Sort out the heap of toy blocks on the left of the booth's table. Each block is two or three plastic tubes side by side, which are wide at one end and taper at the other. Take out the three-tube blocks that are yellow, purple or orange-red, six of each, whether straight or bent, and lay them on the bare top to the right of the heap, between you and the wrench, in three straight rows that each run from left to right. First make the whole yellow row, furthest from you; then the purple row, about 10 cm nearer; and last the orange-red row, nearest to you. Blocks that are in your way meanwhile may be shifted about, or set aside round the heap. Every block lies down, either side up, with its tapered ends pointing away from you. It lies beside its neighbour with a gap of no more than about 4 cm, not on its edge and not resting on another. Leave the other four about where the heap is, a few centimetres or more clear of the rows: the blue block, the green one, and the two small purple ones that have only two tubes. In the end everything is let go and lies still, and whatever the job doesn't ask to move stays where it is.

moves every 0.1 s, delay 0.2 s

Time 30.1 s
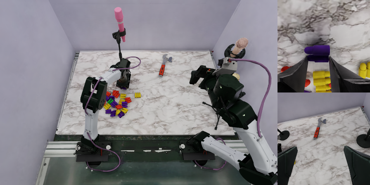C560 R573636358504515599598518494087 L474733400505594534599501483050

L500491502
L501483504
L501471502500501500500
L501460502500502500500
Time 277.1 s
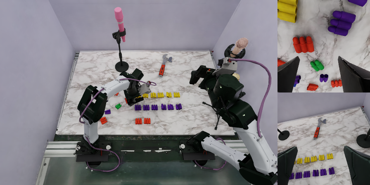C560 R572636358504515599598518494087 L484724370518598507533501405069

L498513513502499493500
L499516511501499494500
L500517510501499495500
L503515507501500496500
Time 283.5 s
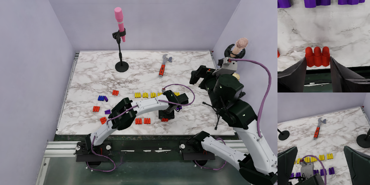C560 R572636358504515599598518494087 L542728337501598521600499498039

L501504502505498501490
L499507503505498502490
L499509502505499502490
L499508502505499502490
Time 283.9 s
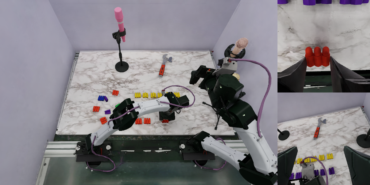C560 R572636358504515599598518494087 L542730337501598521600499501039

L499508503505499502490
L500509503505499502490
L500509503505499502490
L499509502505499502490
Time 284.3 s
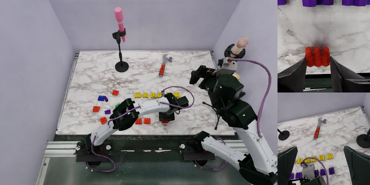C560 R572636358504515599598518494087 L542732337501598521600499501039

L498506502505499503490
L499504502505500502490
L499501502505500502490
L499500502505500502490
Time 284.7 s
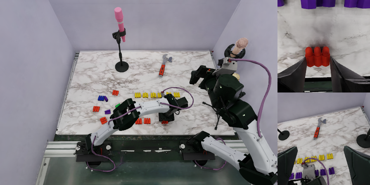C560 R572636358504515599598518494087 L542734337500598521600499502039

L498500502505500503490
L498500502505500503490
L499500501504500502490
L499500500503500502490
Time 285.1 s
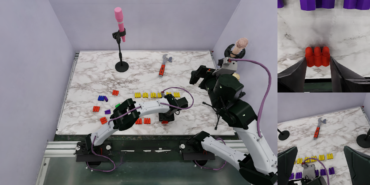C560 R572636358504515599598518494087 L542734337500597523600500501039

hold
hold
hold
L501498501
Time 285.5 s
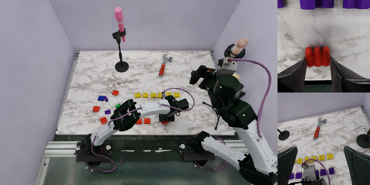C560 R572636358504515599598518494087 L542735337499597526600501501039

L501498500
L501498500
L501498500499500499517
L501498500499500499517
L501498500499500499515
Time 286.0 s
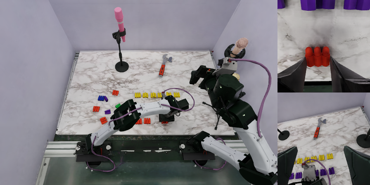C560 R572636358504515599598518494087 L542735338499596526600501501040

L501498500
L502490501
L504483501
L500472501
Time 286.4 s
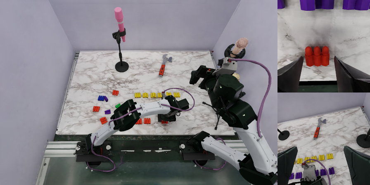C560 R572636358504515599598518494087 L542734338499596526600501501055

L494465499
L475473496498505503514
L461477495498509503514
L451477496498512501510
